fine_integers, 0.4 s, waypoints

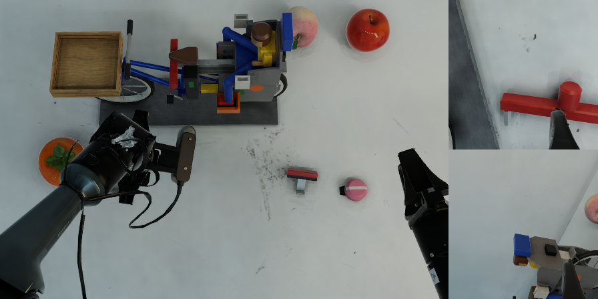R 331 -248 244, 96 24 -14, -7 -29 -95, 32. L 386 142 62, 20 9 -98, -97 13 -19, 30. Camera 96 -8 934, 34 1 -94, 2 -100 0
33091,-24773,24359,-16078,9349,-11527,3150,38569,14195,6217,-19467,21935,-1009,2985

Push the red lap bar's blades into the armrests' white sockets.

33091,-24753,24359,-16084,9332,-11514,3078,38848,14537,6051,-19377,21831,-783,2920
